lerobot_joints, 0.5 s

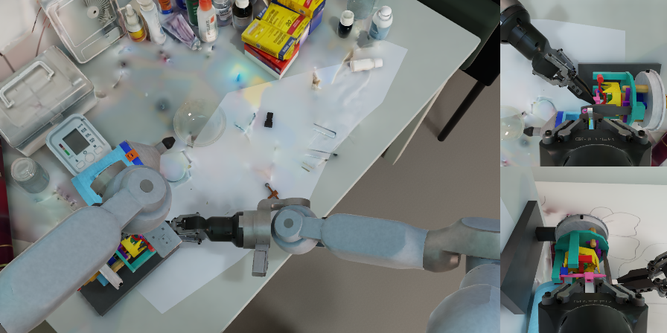R joints -54 52 -22 87 -60 13 23, 491 9 132, 60 80 2, 0 -3 100, 13. L joints -35 -71 88 -95 5 -2 63, 498 8 179, 24 0 -97, -12 99 -3, 8. Camera 126 24 1280, 28 -21 -94, -59 -81 0
{"right_j1.pos": -53.8, "right_j2.pos": 52.3, "right_j3.pos": -22.4, "right_j4.pos": 87.2, "right_j5.pos": -59.7, "right_j6.pos": 13.4, "right_j7.pos": 23.3, "right_grip.pos": 13, "left_j1.pos": -35.1, "left_j2.pos": -70.8, "left_j3.pos": 88.1, "left_j4.pos": -94.9, "left_j5.pos": 5.5, "left_j6.pos": -2.5, "left_j7.pos": 63.3, "left_grip.pos": 7}

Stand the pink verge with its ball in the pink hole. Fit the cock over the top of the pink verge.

{"right_j1.pos": -53.8, "right_j2.pos": 52.3, "right_j3.pos": -22.4, "right_j4.pos": 87.2, "right_j5.pos": -59.7, "right_j6.pos": 13.4, "right_j7.pos": 23.3, "right_grip.pos": 0, "left_j1.pos": -34.6, "left_j2.pos": -69.7, "left_j3.pos": 87.3, "left_j4.pos": -95.7, "left_j5.pos": 6.4, "left_j6.pos": -2.6, "left_j7.pos": 64.0, "left_grip.pos": 0}
